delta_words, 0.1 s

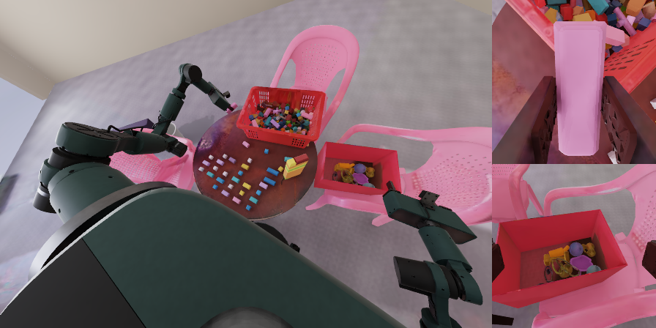R 462 541 105, 38 53 76, 89 0 -45, 86. L -181 566 610, 43 89 15, 46 -7 -89, 22. Base. Head 33 69. Camera 825, -15 90 40, 99 16 0

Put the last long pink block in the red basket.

R right 0 L right 73 down 28 away 3 tipaway 3 cw 4 tipright 3 close 11 B500500500 E500500
